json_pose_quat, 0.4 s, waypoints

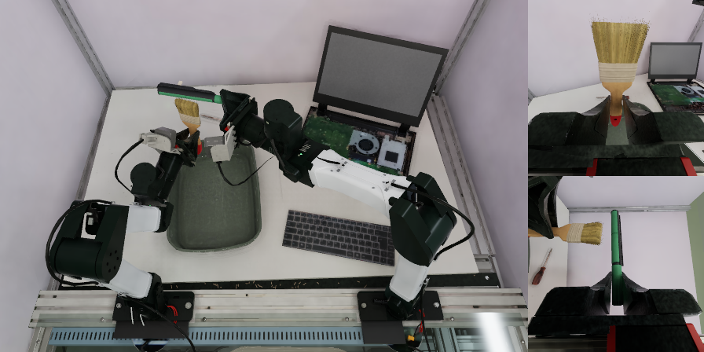R 386 111 350, 55 84 1, 0 -1 100, 18. L 398 213 213, 92 -34 22, -35 -94 3, 24. Camera -181 -3 958, 51 3 -86, 0 -100 -3
{"right": {"position": [0.386, 0.111, 0.350], "rotation": [0.201, 0.205, 0.675, 0.680], "gripper": 0.018}, "left": {"position": [0.398, 0.213, 0.213], "rotation": [0.149, 0.617, -0.100, 0.766], "gripper": 0.024}}

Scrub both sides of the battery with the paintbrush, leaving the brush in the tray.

{"right": {"position": [0.386, 0.110, 0.351], "rotation": [0.200, 0.206, 0.673, 0.682], "gripper": 0.000}, "left": {"position": [0.389, 0.168, 0.243], "rotation": [0.229, 0.584, -0.130, 0.768], "gripper": 0.000}}
